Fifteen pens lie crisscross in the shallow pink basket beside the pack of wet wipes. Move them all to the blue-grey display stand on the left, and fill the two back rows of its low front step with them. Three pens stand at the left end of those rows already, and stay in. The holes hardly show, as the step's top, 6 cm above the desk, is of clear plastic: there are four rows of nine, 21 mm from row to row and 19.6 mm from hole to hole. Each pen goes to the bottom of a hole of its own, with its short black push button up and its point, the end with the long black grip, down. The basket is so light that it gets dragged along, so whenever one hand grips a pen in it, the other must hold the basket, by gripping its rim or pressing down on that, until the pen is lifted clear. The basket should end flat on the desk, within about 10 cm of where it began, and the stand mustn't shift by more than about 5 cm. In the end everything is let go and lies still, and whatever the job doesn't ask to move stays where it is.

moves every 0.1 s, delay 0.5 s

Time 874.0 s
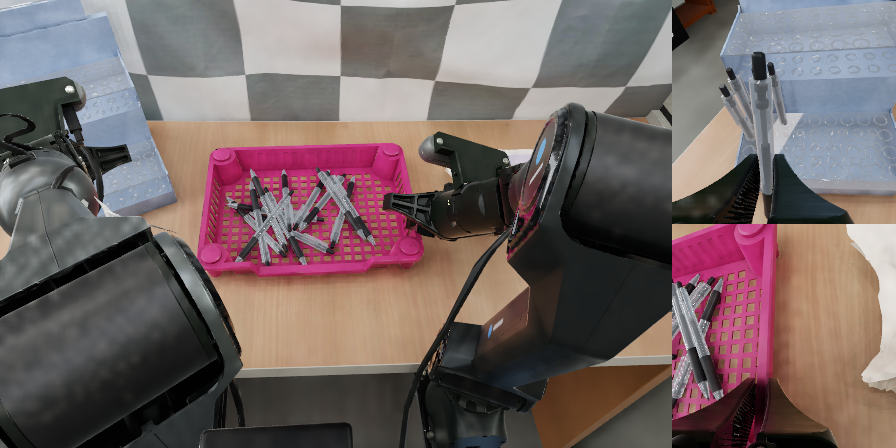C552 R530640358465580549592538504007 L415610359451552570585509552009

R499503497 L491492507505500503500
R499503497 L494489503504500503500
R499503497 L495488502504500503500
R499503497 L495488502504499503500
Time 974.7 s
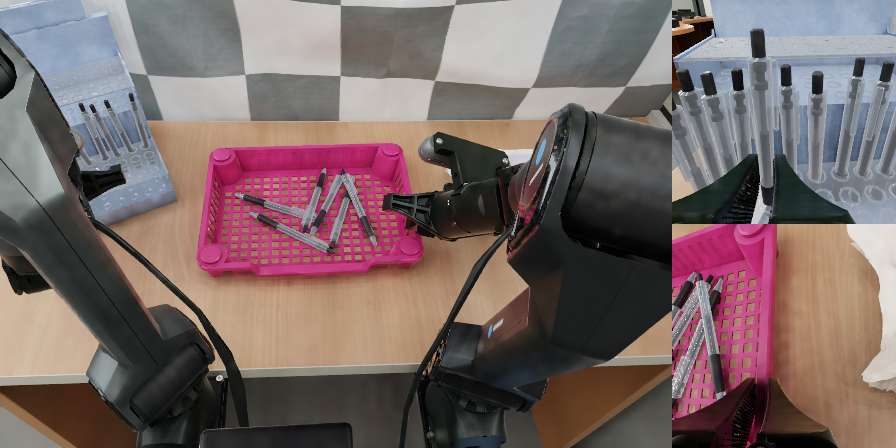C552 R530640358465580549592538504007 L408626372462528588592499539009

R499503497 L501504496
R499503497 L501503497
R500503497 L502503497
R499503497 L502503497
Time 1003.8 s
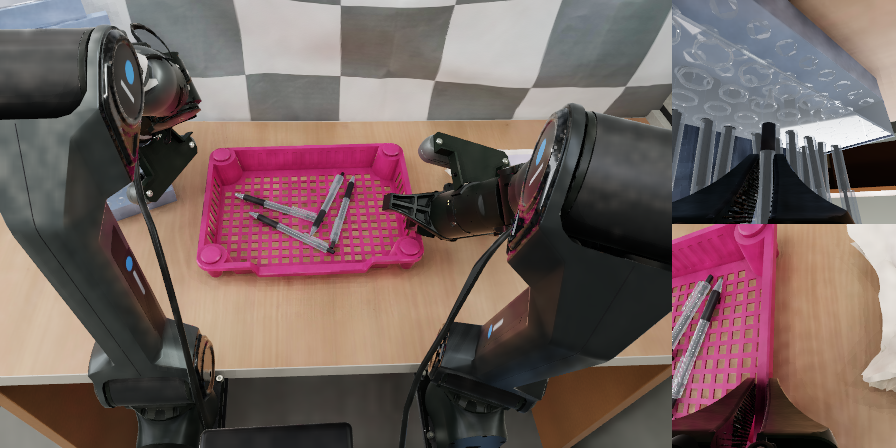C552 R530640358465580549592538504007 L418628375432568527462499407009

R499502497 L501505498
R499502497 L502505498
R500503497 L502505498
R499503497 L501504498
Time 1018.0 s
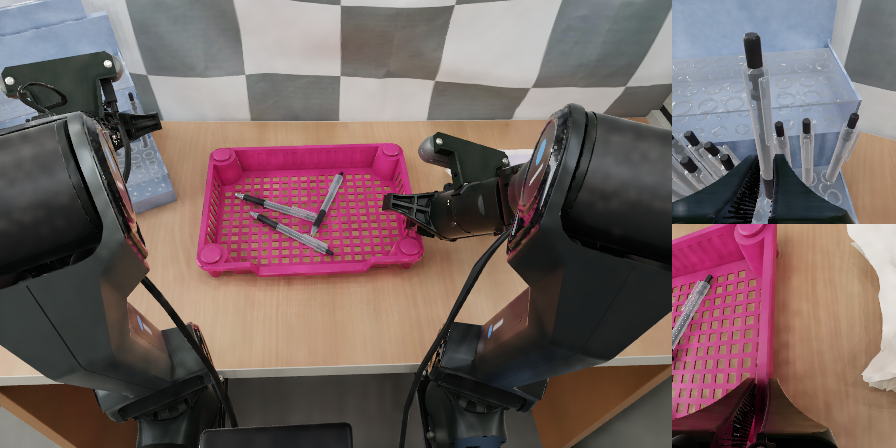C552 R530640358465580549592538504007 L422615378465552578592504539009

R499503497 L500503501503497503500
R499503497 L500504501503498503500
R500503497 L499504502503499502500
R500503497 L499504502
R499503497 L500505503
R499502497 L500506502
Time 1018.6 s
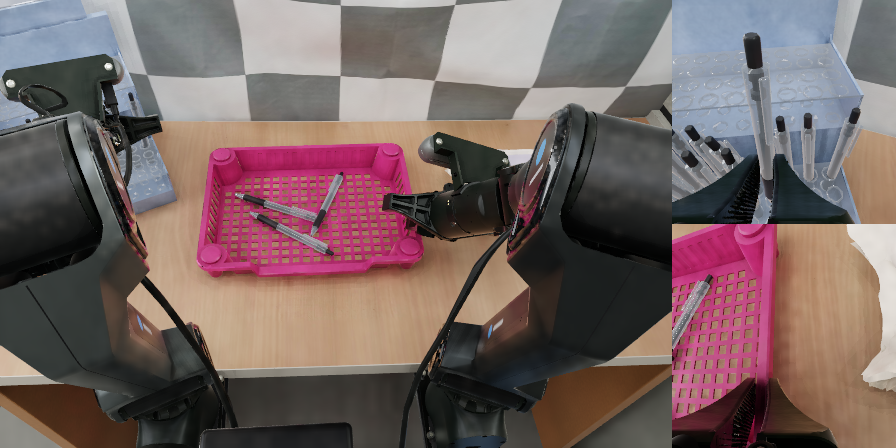C552 R530640358465580549592538504007 L422616377464551578592504540009

R499502497 L500507501
R499503497 L499507501
R500503497 L499508501502500499500
R499502497 L500509500
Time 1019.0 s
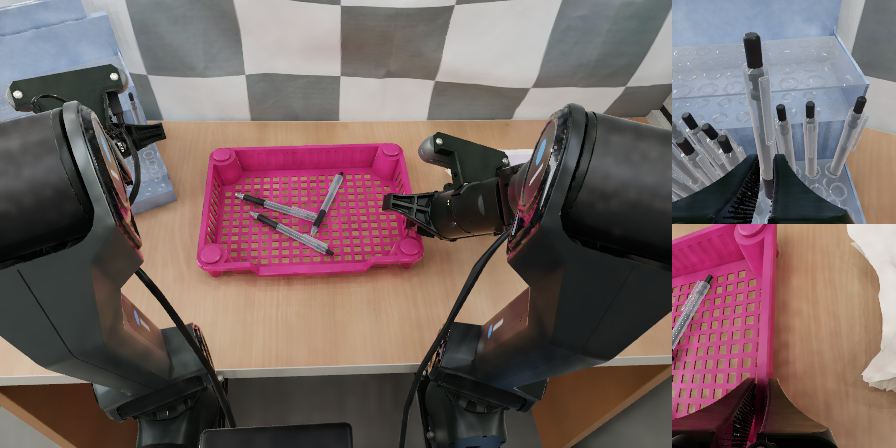C552 R530640358465580549592538504007 L422618377462550578591505541009

R499503497 L500509500
R499503497 L500509500
R500502497 L500510500
R500503497 L500508500501500499500
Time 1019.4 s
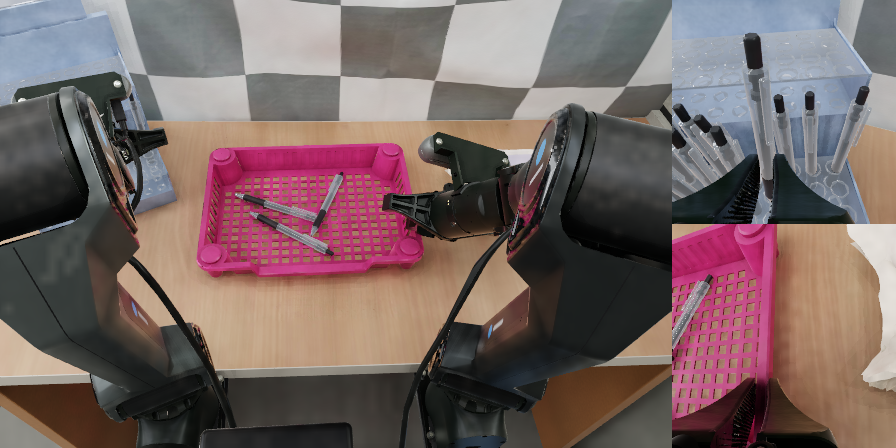C552 R530640358465580549592538504007 L422620378462549578591505541009

R499503497 L500507500
R499502497 L500507500502501498500
R499502497 L500508500502501498500
R499503497 L500508501502501498500
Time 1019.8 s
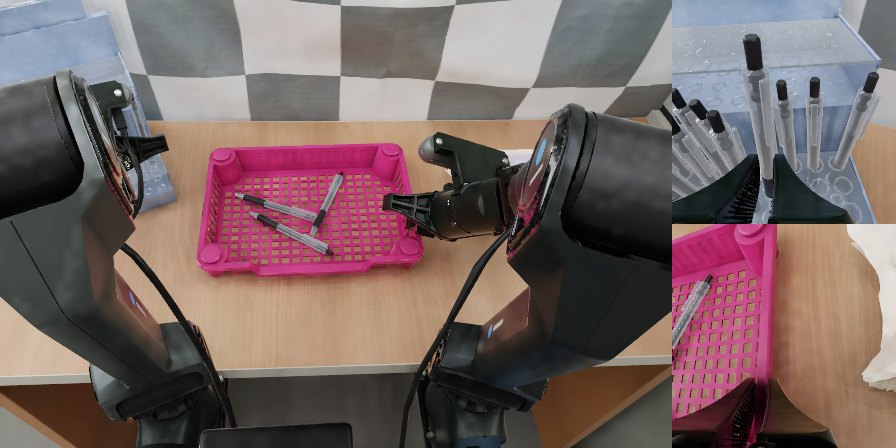C552 R530640358465580549592538504007 L422623377462549579591504541009

R499503497 L501509501502501498500
R500503497 L500509501502501498500
R500503497 L500508501502501498500
R499503497 L501507501502500498500
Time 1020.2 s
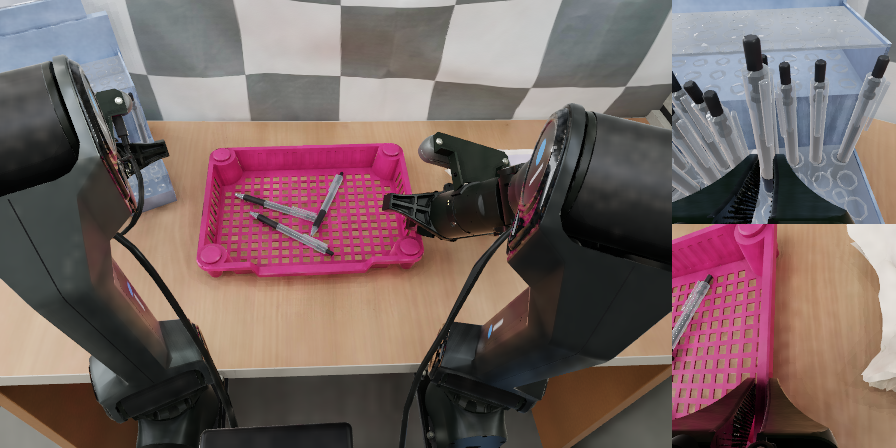C552 R530640358465580549592538504007 L421626377463549579591502541009

R499503497 L501505501
R499503497 L501502501
R499502497
R499503497
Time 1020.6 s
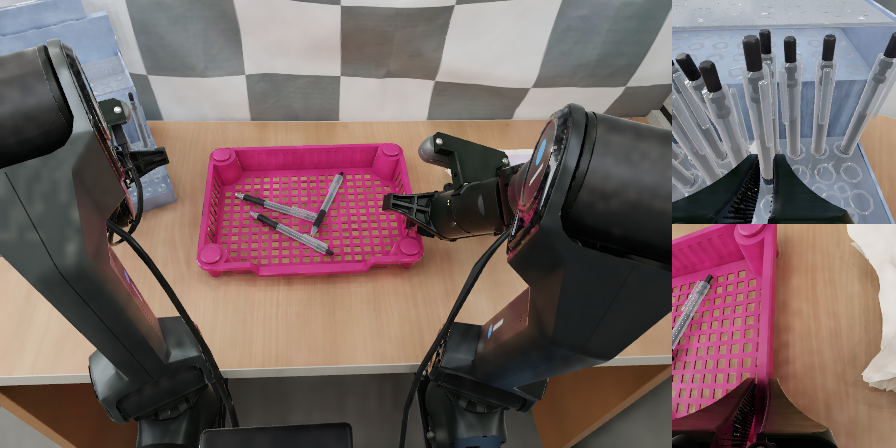C552 R530640358465580549592538504007 L421629377464549579591500541009

R499503497
R500502497
R500503497
R499503497
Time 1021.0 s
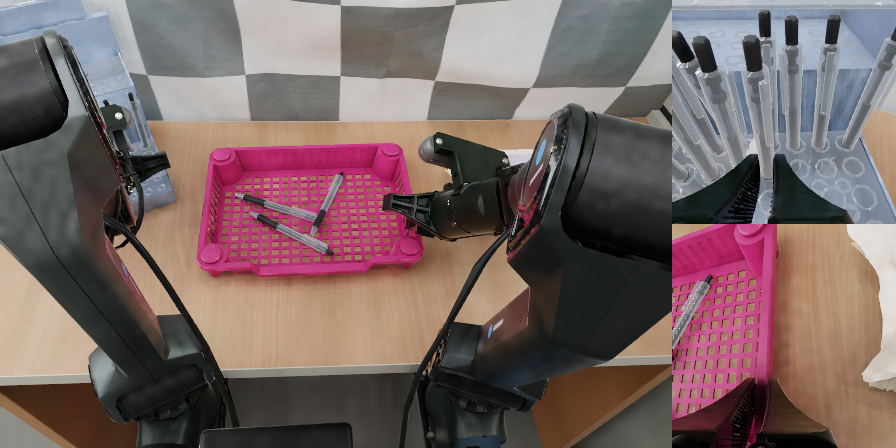C552 R530640358465580549592538504007 L421631377465549580591499541009

R499503497
R499502497 L500499501501501500505
R500503497 L500500501500501500505
R499503497
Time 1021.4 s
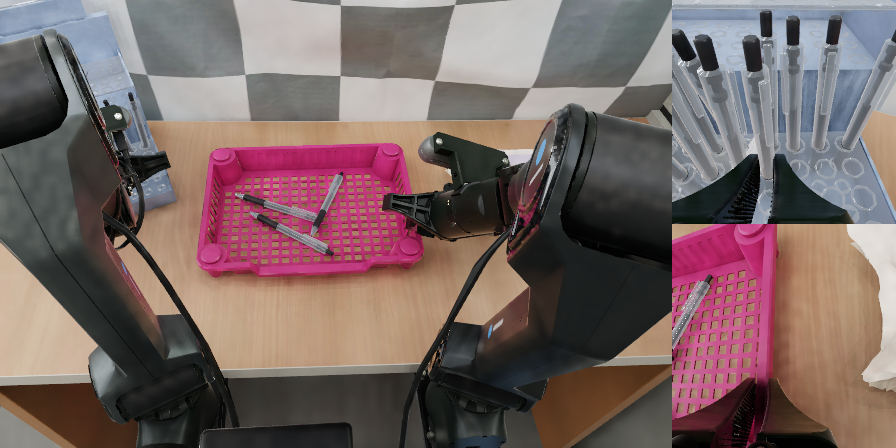C552 R530640358465580549592538504007 L421631377465549580591498542009

R499502497
R499503497
R499503497
R500503497 L504496491
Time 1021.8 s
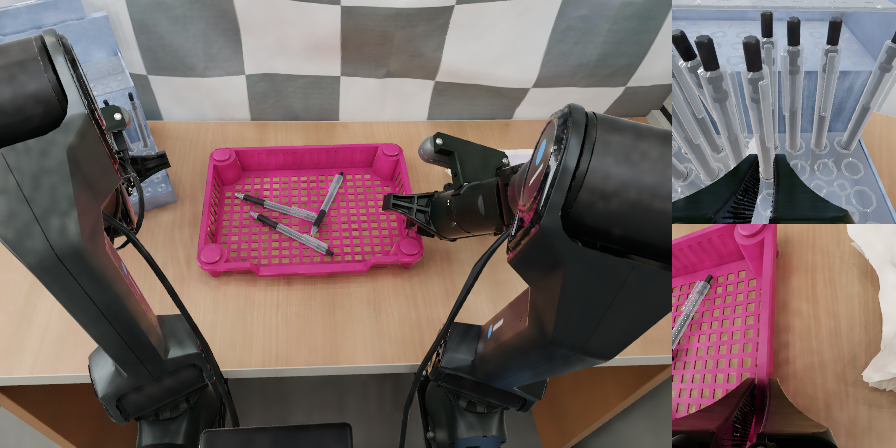C552 R530640358465580549592538504007 L421630377465548580591497541012

R499503497 L509492482
R499502497 L533489485494507497515
R500503497 L554489492487514495515
R499503497 L574491501479522493536
R499503497 L584491506474525492530
R500503497 L588492503469525493518
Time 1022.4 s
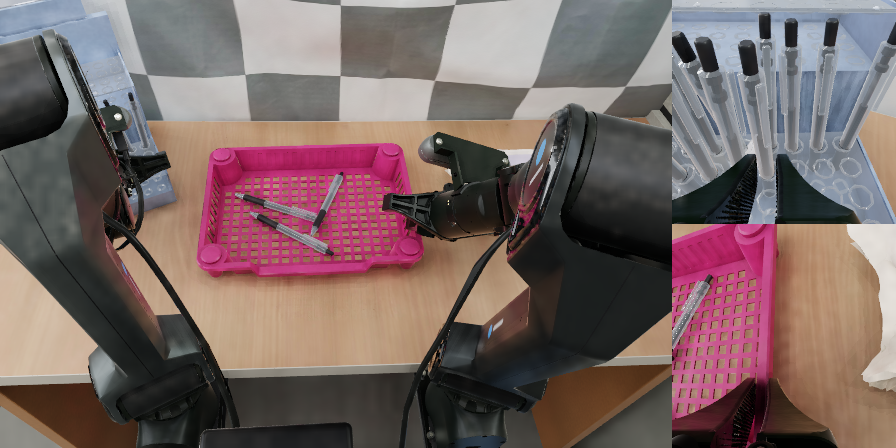C552 R530640358465580549592538504007 L422629375465548581591498541012

R499502497 L590493498465526495500
R499503497 L590498490461525498500
R499503497 L590504484458525500500
R499502497 L587509476457524505500
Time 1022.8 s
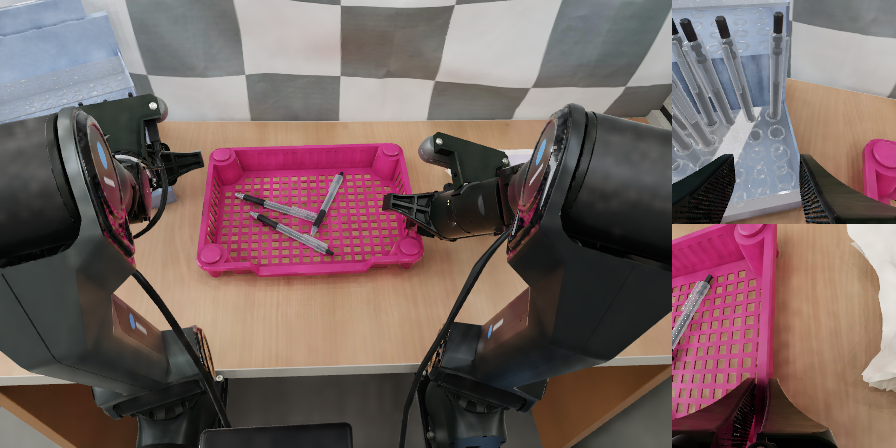C552 R530640358465580549592538504007 L443626375485564575598497521055

R500503497 L583510471457523508500
R500503497 L564508471465518509500
R499502497 L547505474473513508500
R499503497 L525502481484507505500
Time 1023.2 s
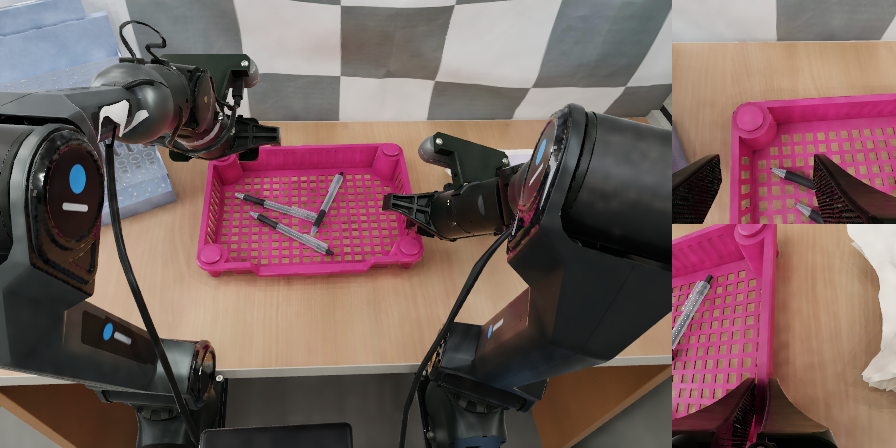C552 R530640358465580549592538504007 L473625376506589545600498492059

R499503497 L512499488492503502500
R499502497 L505498493496500500500
R499503497 L504497495
R499503497 L504497496
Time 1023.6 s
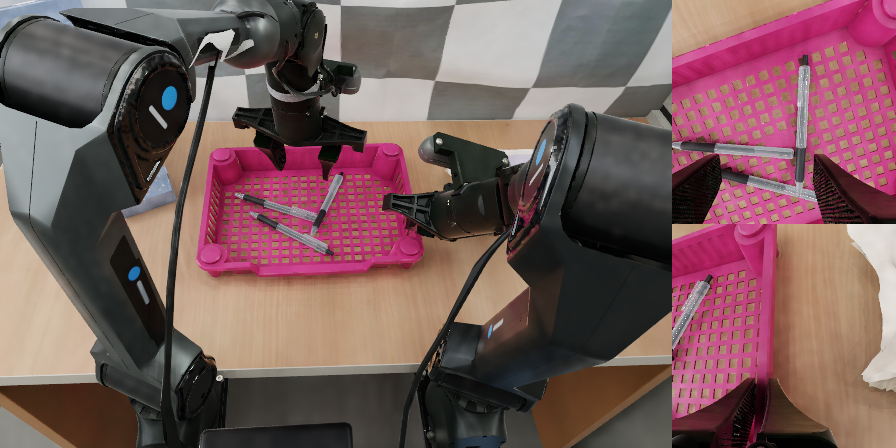C552 R530640358465580549592538504007 L496629370502600505595499470059

R500502497 L504497496
R500503497 L503498496
R499503497 L502499497
R499502497
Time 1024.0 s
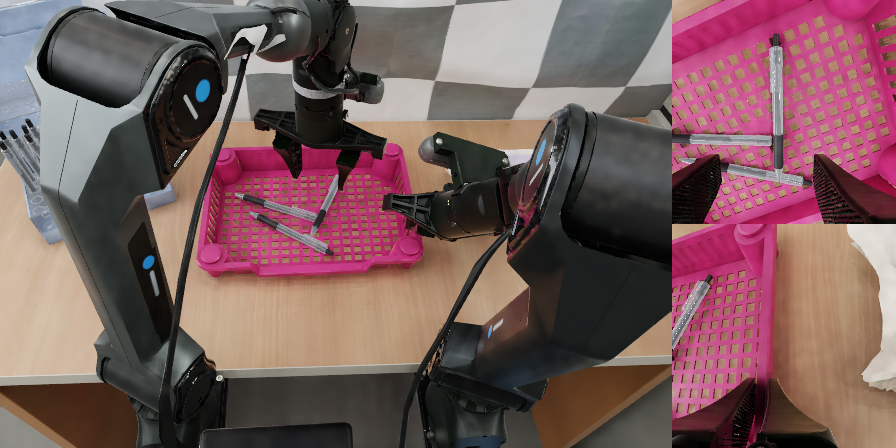C552 R530640358465580549592538504007 L498629369500600500595500468059

R499502497
R499503497
R499503497
R500502497 L502508507499500501460
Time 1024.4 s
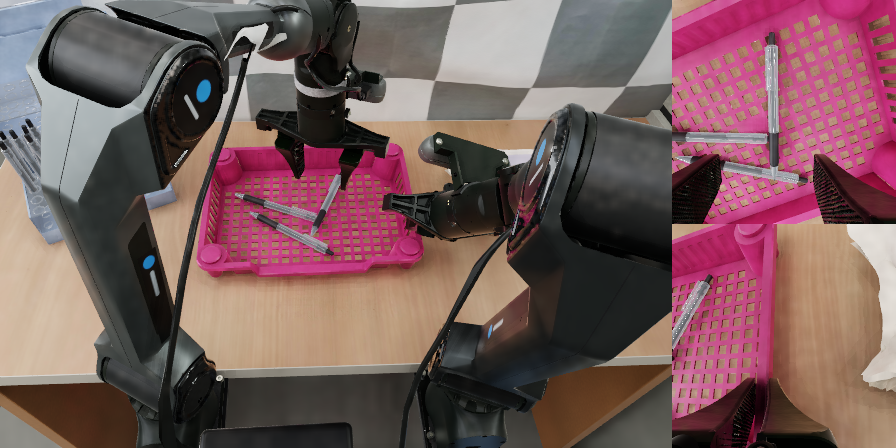C552 R530640358465580549592538504007 L499629368501600499595499468059

R499503497 L504516514497500502460
R499503497 L504529516495500503475
R499502497 L503536515494500504495
R500503497 L500536510496500503500
R499503497 L499533507
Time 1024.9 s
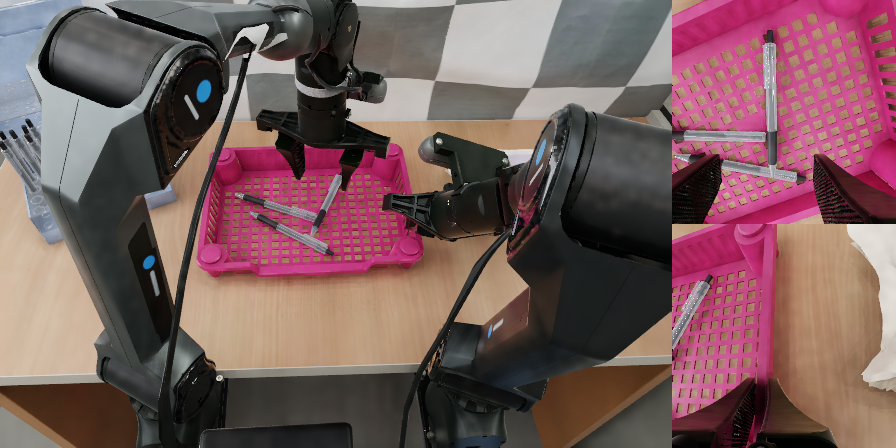C552 R530640358465580549592538504007 L499629368501600498595498468044

R499503497 L499525506
R499503497 L498522504
R500503497 L497515502
R499503497 L496509501
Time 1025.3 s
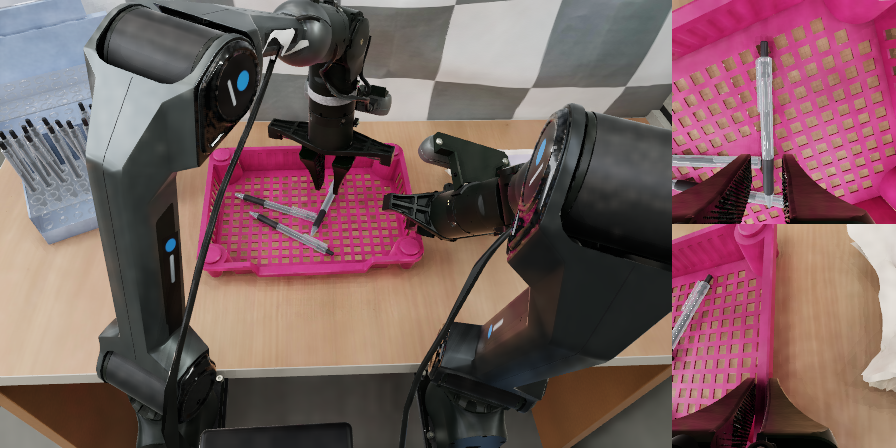C552 R530640358465580549592538504007 L501639371497599490595500468019

R499503497 L496505501
R499503497 L496504501
R499503497 L496503501
R499503497 L496503501
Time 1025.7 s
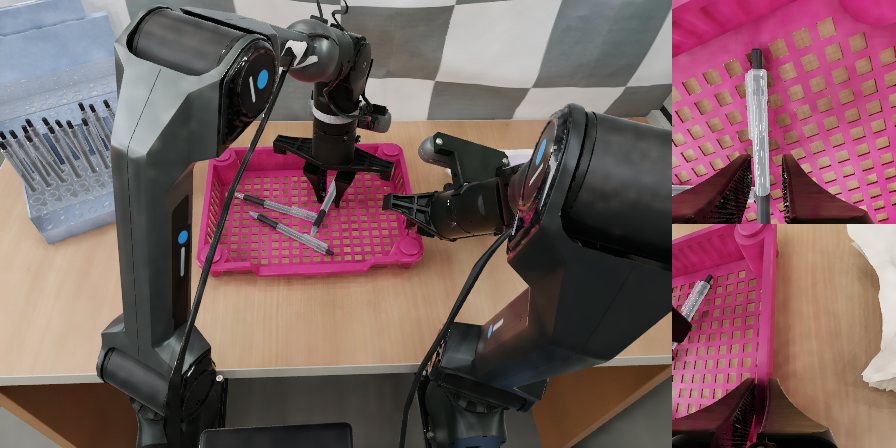C552 R530640358465580549592538504007 L502646372497599490595500468019

R500503497 L497502501
R499503497 L498501502
R499503497 L499500501
R500503497 L499500501
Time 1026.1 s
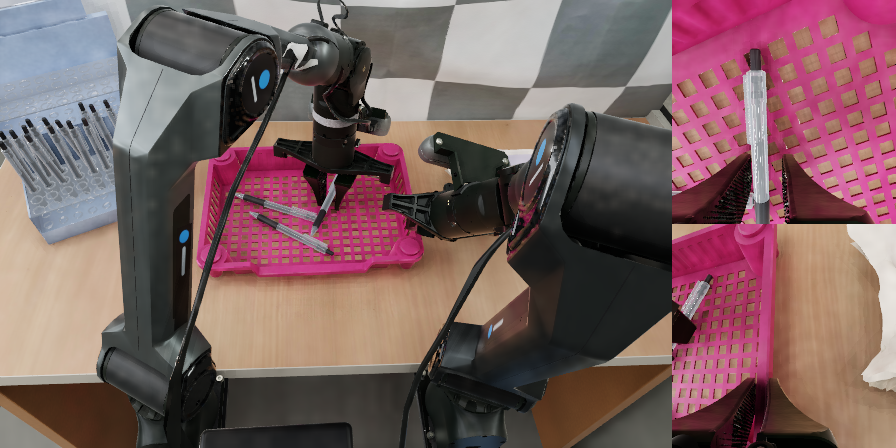C552 R530640358465580549592538504007 L502646372497599490595500468019

R499503497
R499503497
R500502497 L500500500500500500487
R499503497 L500500500500500500487
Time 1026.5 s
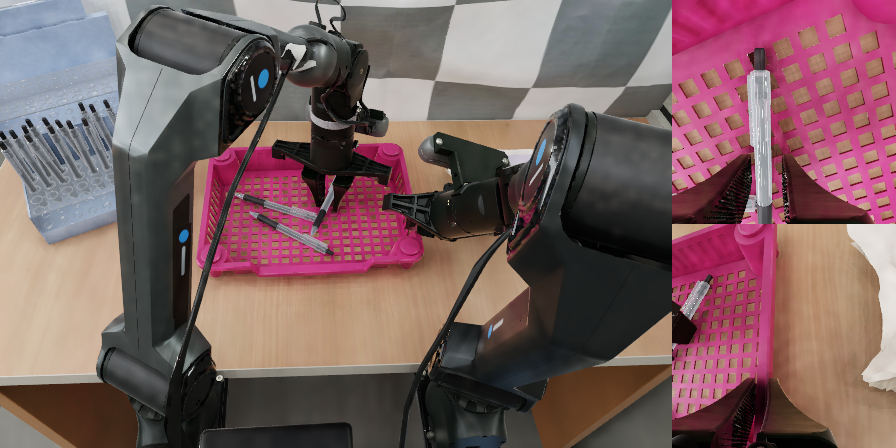C552 R530640358465580549592538504007 L501647372497600491595500469019

R499503497
R499503497
R500503497
R499503497
R499503497 L500489500
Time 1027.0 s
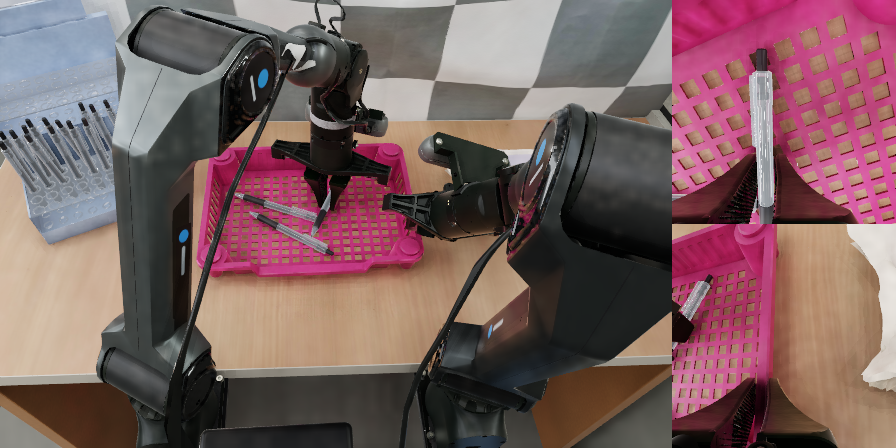C552 R530640358465580549592538504007 L501647372497600491595500469009

R500503497 L500478500
R499503497 L499465500502500499500
R499503497 L499455501504500498500
R500503497 L478458499506496497500
R500503497 L458465497506493497500
R499503497 L434480489504488499500
R499502497 L421492483501486500500
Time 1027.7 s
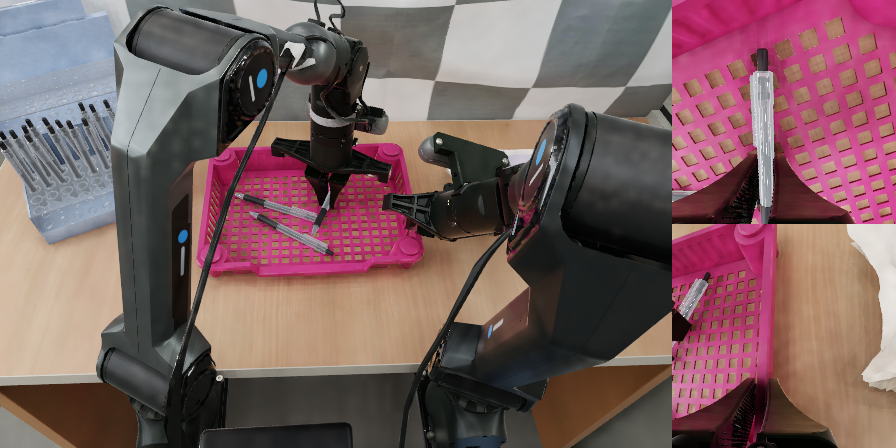C552 R530640358465580549592538504007 L501643373497600491595500469009

R499502497 L417500474500484500500
R499503497 L419503470501483500500
R499503497 L423505463501482500500
R500502497 L425507459501482501500
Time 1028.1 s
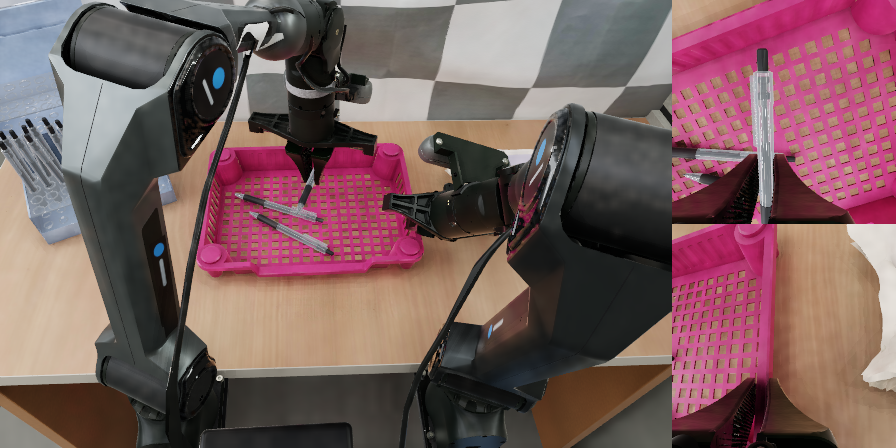C552 R530640358465580549592538504007 L490632372501600497597498476009

R500503497 L431508456502481501500
R499503497 L436509455503480501500
R499503497 L444508457503481502500
R499503497 L450508459503482502500
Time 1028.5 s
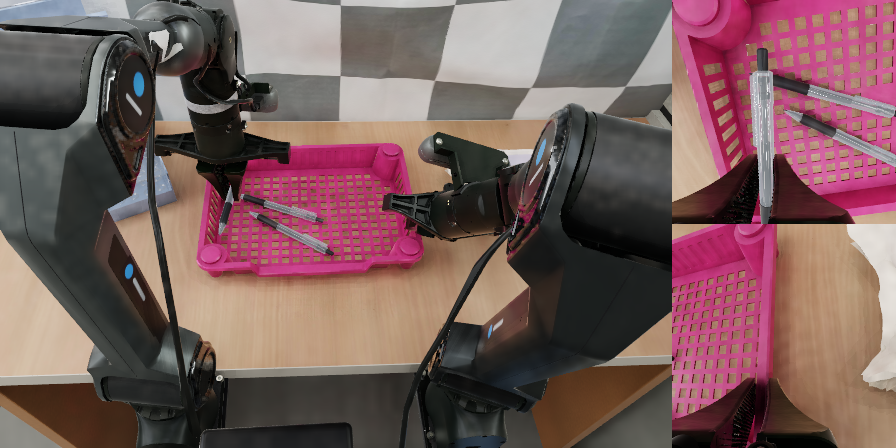C552 R530640358465580549592538504007 L461633361502600495600498497009

R499502497 L459510463503484502500
R499503497 L466513467503486502500
R500503497 L479520479502491502500
R500503497 L488525490502496502500
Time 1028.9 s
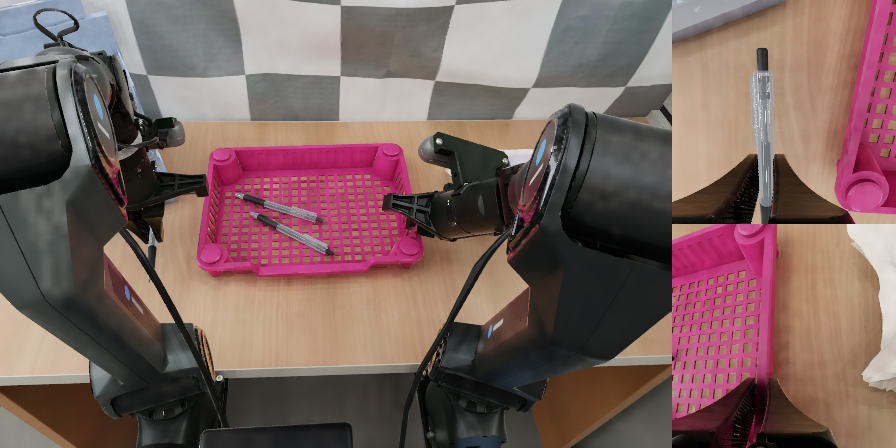C552 R530640358465580549592538504007 L439637345502600497598498521009

R499502497 L495524497
R499502497 L497521499
R499503497 L499512500
R499503497 L499506501
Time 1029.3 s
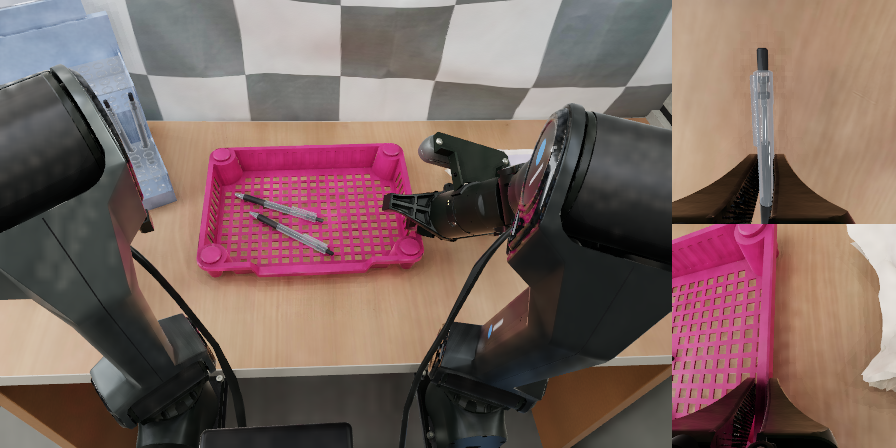C552 R530640358465580549592538504007 L427641333501600499592499538009

R499502497 L500503500499500500514
R499502497 L500502500499500500514
R499503497 L500501500499499500509
R499503497
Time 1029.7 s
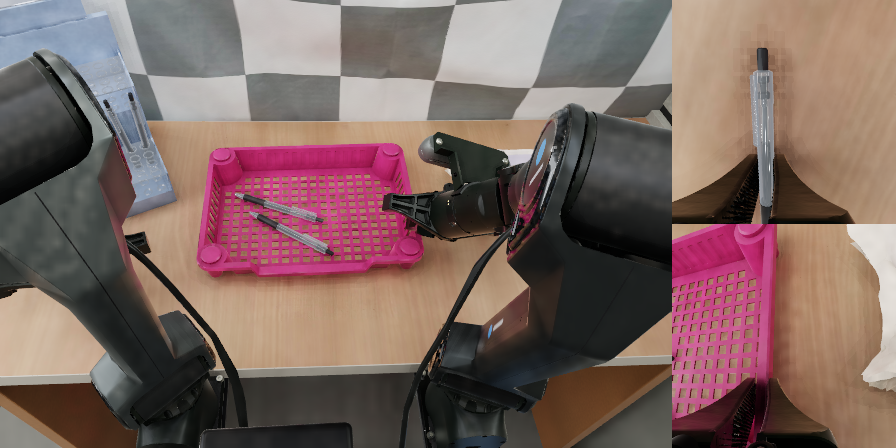C552 R530640358465580549592538504007 L426648332500600501592500539009

R500502497
R500503497
R499503497 L500499500495500498500
R499503497 L500497500491500496500
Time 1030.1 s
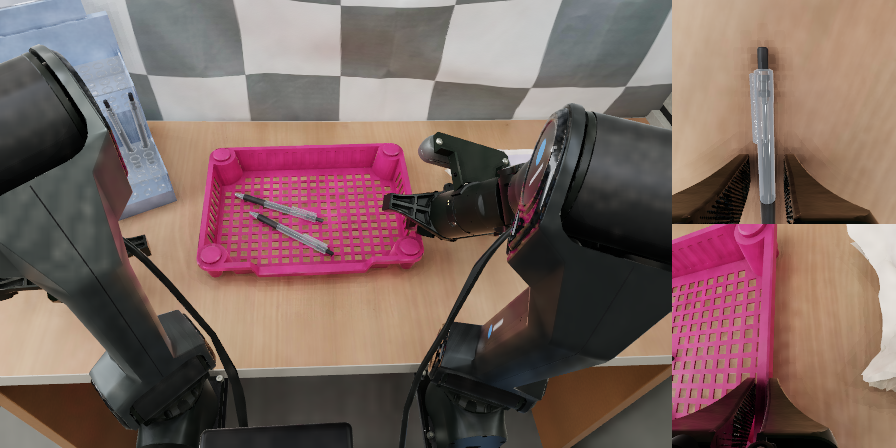C552 R530640358465580549592538504007 L426648332500600500592500538022

R499503497 L502496499484500493500
R499503497 L504496497478500490500
R500502497 L503497496480500491500
R499503497 L503498496483500493500
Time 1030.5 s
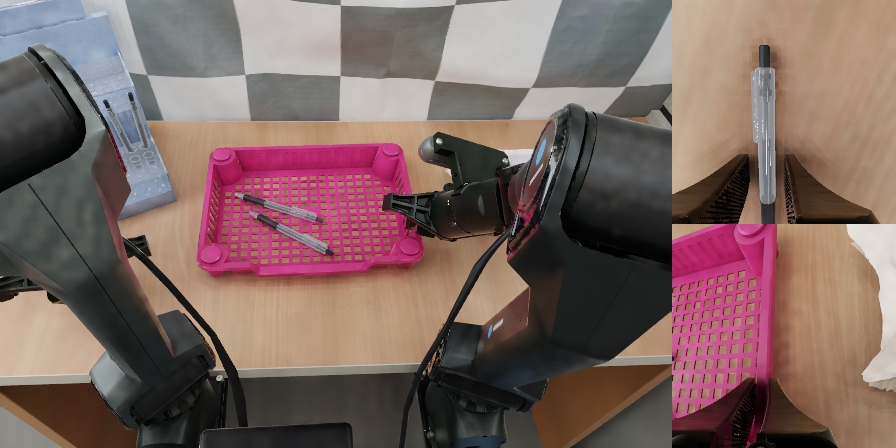C552 R530640358465580549592538504007 L426649332500600499592501539022

R499503497 L503499496489500495500
R500502497 L503499496493500497500
R500503497 L503499496496500498500
R499503497 L503499496
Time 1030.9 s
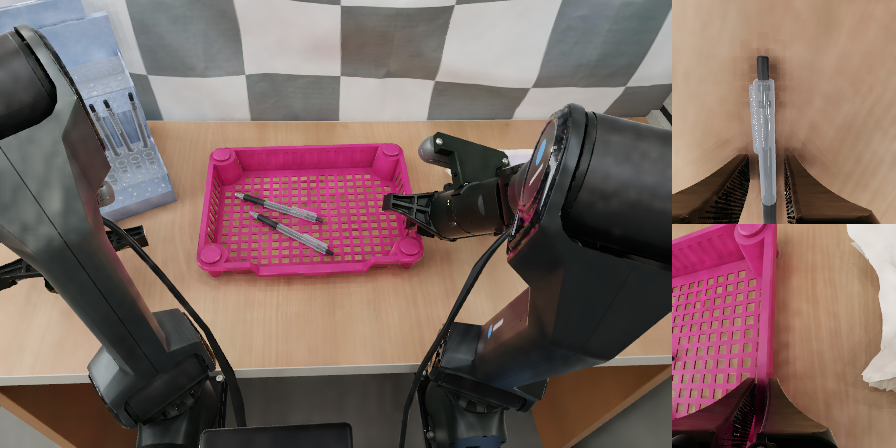C552 R530640358465580549592538504007 L426648333508598481592500539022

R499503497 L503499496
R499502497 L503499496
R500503497 L502500497
R499503497 L501500498
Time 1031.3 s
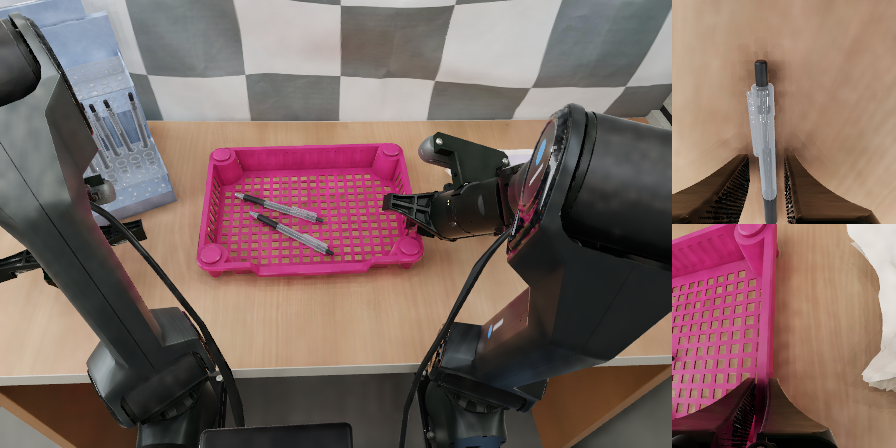C552 R530640358465580549592538504007 L426648333510596474592501538022

R499502497
R499503497
R499503497
R499502497 L500500500501500500484
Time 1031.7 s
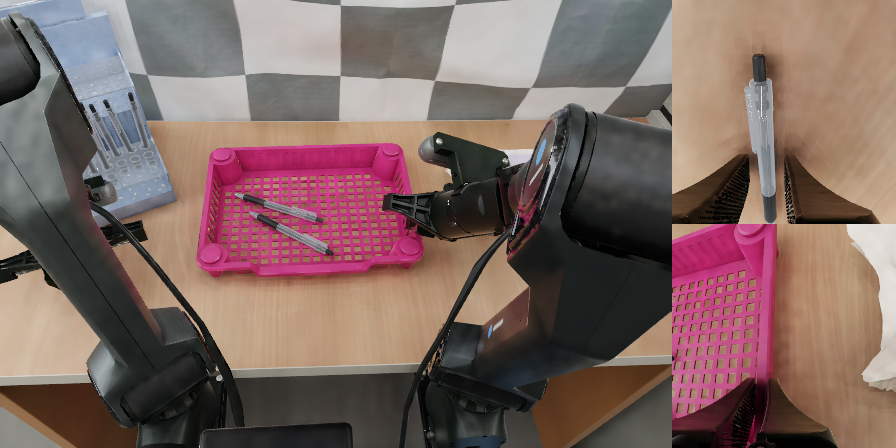C552 R530640358465580549592538504007 L426648332511595472592500538022

R500503497 L500500500501500500484
R499503497 L500500500501500500494
R499502497
R500503497
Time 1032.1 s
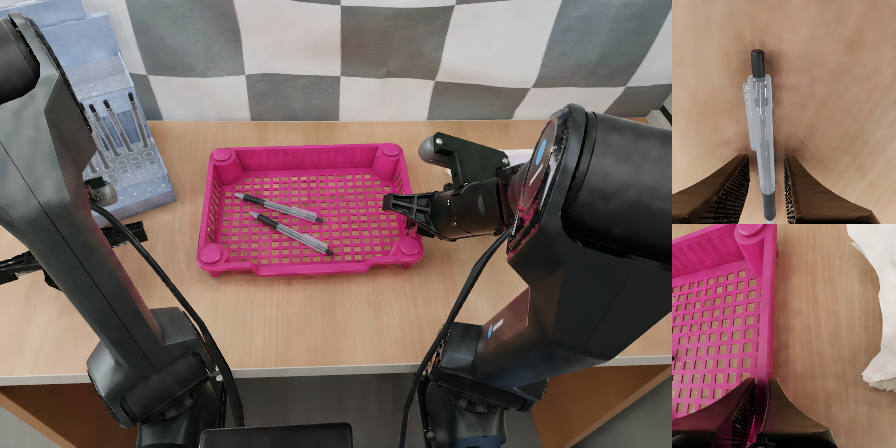C552 R530640358465580549592538504007 L426648332512595472592500538022

R499503497
R499502497 L500488502502500501500
R499502497 L500476504503500502500
R499503497 L497471523517502510500
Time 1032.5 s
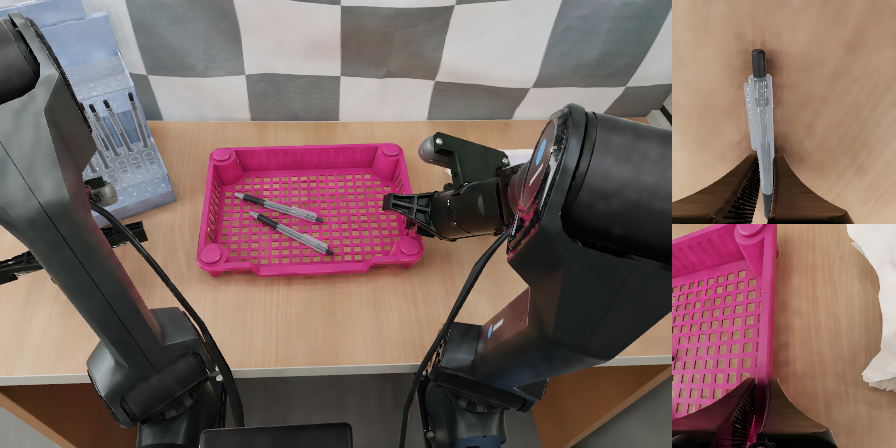C552 R530640358465580549592538504007 L426648332512595471592500538009

R499503497 L495471542531504517500
R500502497 L494466557544505523500
R499503497 L495461562550505525500
R499503497 L499449559553504524500
R500502497 L502439555554504523500
R499503497 L506430550555504521500
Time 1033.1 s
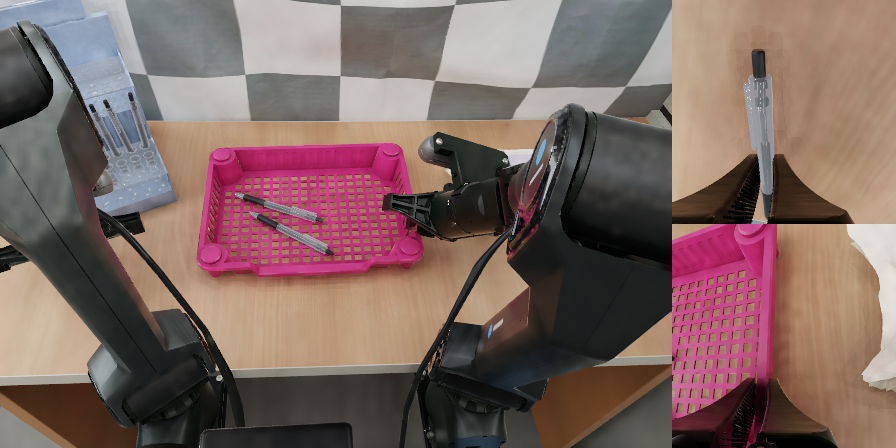C552 R530640358465580549592538504007 L426641336503599483593503537009

R499503497 L509424546555504520500
R499502497 L512432545553505516500
R499503497 L514441546550505513500
R499503497 L507472547537504506500
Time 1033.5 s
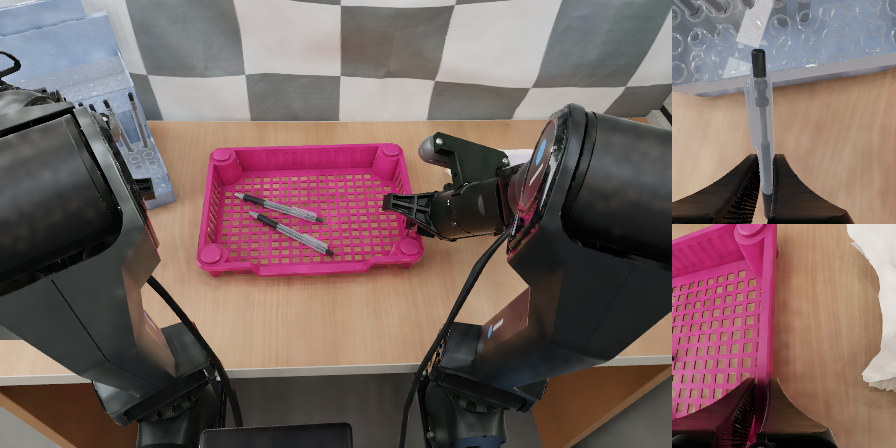C552 R530640358465580549592538504007 L425628353477590538594510534009

R499502497 L500498548526503502500
R500503497 L491512538515502500500
R500503497 L487514527508502500500
R499502497 L490503515506501500500
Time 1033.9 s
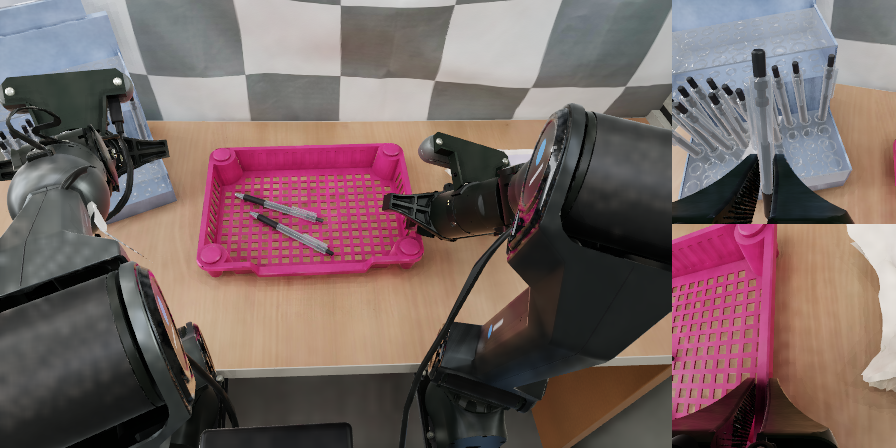C552 R530640358465580549592538504007 L430609367467551580594510533009

R499502497 L494496509505501501500
R499503497 L497490507505500501500
R499503497 L498489506505500501500
R499502497 L499490505504500501500
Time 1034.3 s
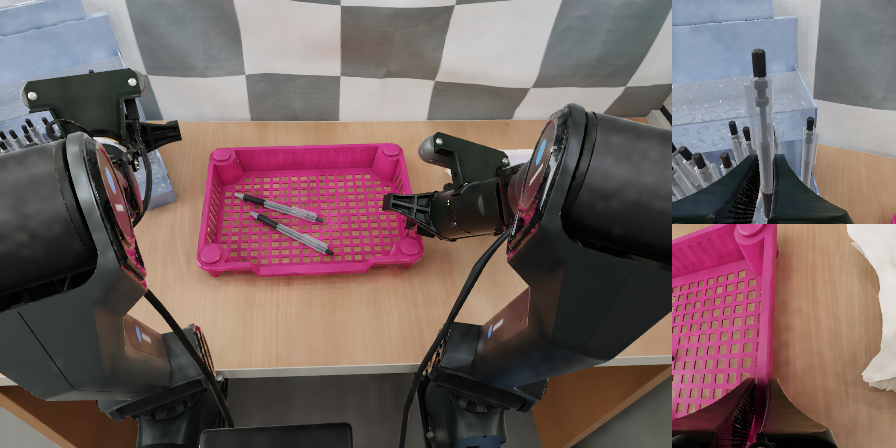C552 R530640358465580549592538504007 L428613379468535588594504533009

R499503497 L499490505504500501500
R499503497 L498491505504500501500
R500502497 L498493503
R499503497 L499496502
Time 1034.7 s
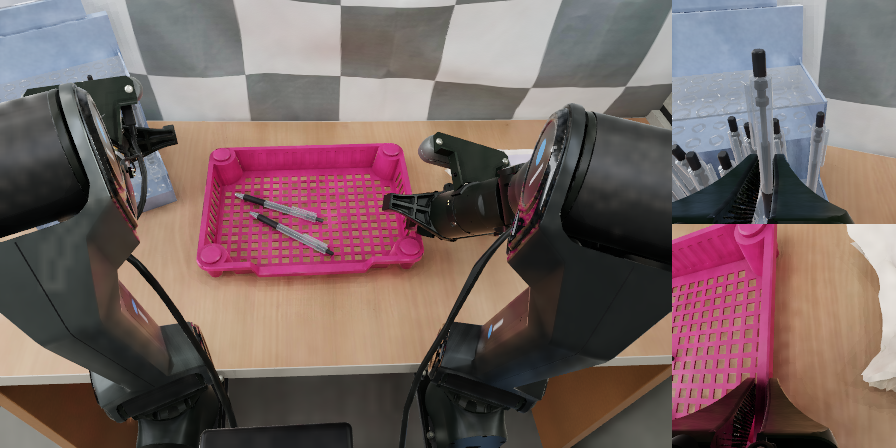C552 R530640358465580549592538504007 L427615380468535588595504532009

R499503497
R499502497
R500503497
R499503497
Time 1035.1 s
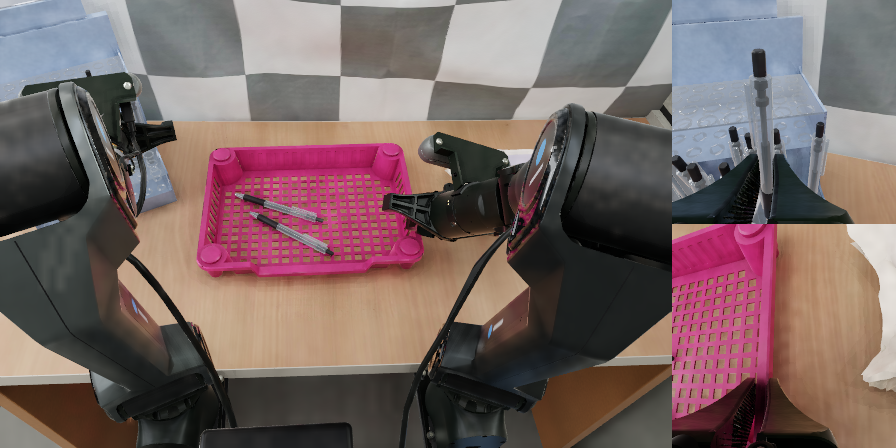C552 R530640358465580549592538504007 L426613381468531590595504532009

R499502497 L501502500499499500500
R499502497 L502504500498499501500
R499503497 L501506499
R499503497 L501509498
R499502497 L501511498
R499503497 L501511498
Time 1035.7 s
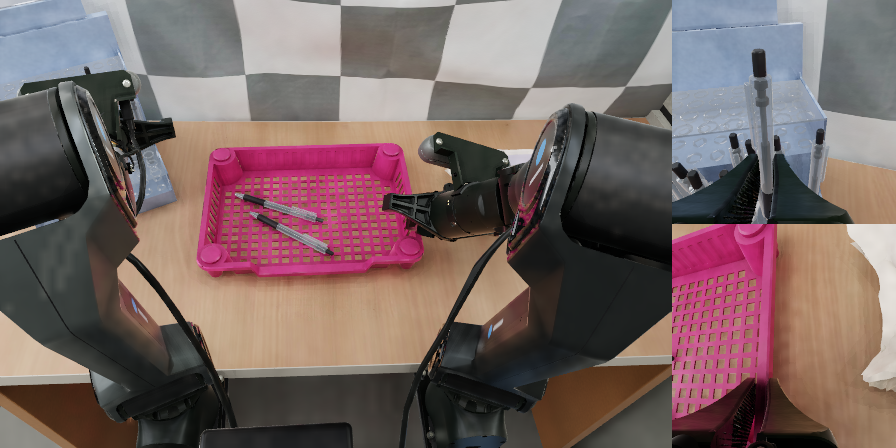C552 R530640358465580549592538504007 L426612381468531590595503533009

R499503497 L501513496
R499502497 L501513496499499499500
R500503497 L500514496
R499503497 L500513496
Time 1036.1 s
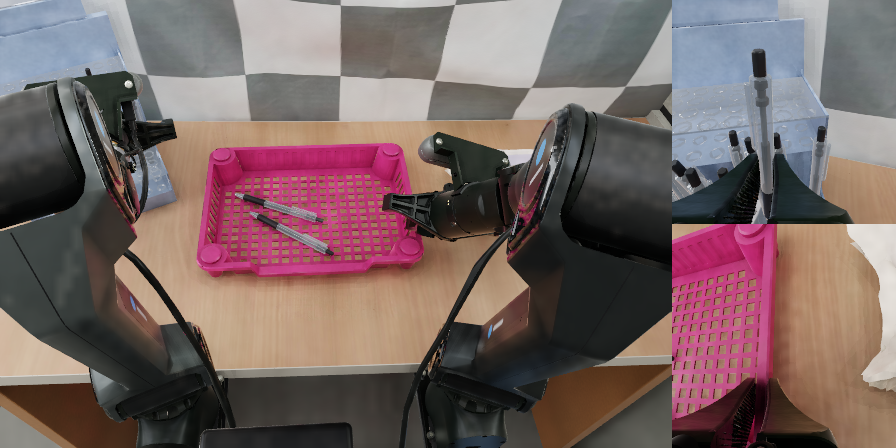C552 R530640358465580549592538504007 L426613382467531589594504533009

R499502497 L500513495
R499502497 L500513495499500499500
R500503497 L499513495
R499503497 L500513495
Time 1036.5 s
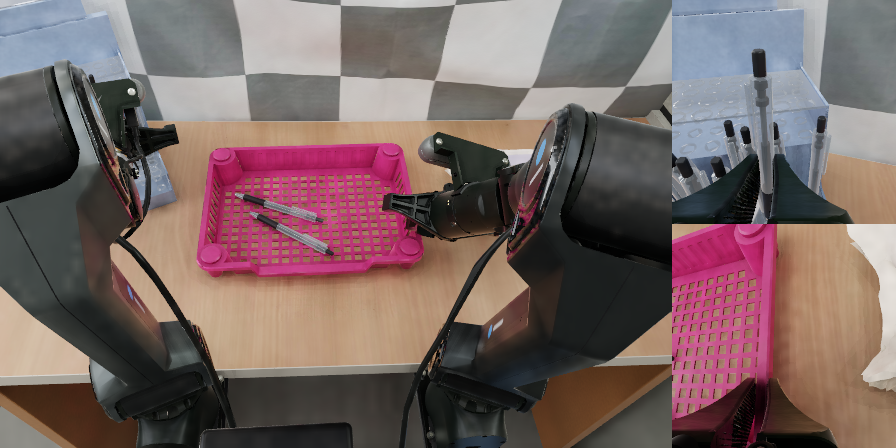C552 R530640358465580549592538504007 L426616382467531589594504533009

R499503497 L501511496
R499502497 L501511496500500499500
R500502497 L501512496500500498500
R499503497 L501512496
